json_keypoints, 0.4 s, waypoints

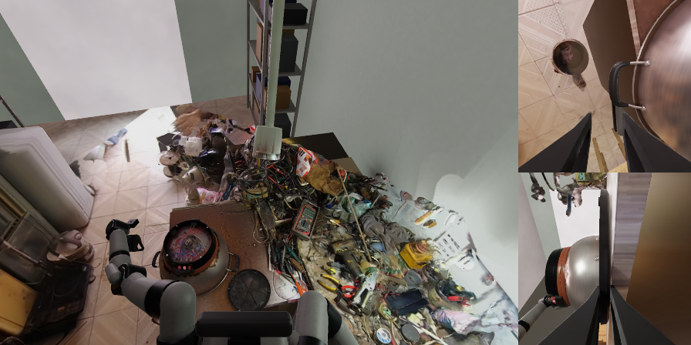R 202 -48 6, 93 37 0, 0 0 -100, 10. L 447 509 102, 15 -30 -94, -9 -95 28, 30. Camera -128 -4 1200, 70 -4 -71, -2 -100 3
{"right": {"points": [90.5, -92.5, 5.4, 201.8, -47.7, 20.6, 201.9, -47.8, -9.0]}, "left": {"points": [429.0, 544.4, 215.3, 444.5, 485.2, 109.1, 449.2, 532.9, 94.9]}}

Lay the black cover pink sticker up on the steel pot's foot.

{"right": {"points": [99.9, -121.2, 51.7, 204.3, -62.1, 62.8, 204.6, -62.2, 42.9]}, "left": {"points": [429.1, 544.3, 215.3, 444.4, 485.0, 109.1, 449.2, 533.1, 94.8]}}
